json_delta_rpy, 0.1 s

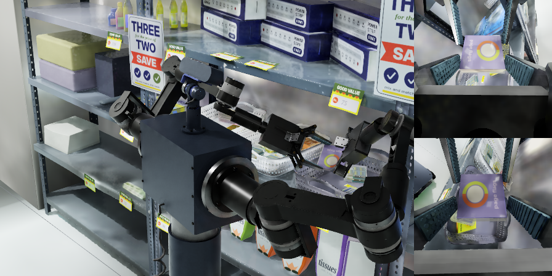R 473 -136 164, 28 73 -62, 65 33 68, 83. L 455 -98 160, 73 -53 -42, -64 -33 -69, 78. Base. Camera -708 -1291 869, 49 79 -37, 85 -53 0

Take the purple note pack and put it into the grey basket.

{"right": {"grip": 0.82}, "left": {"grip": 0.79}}
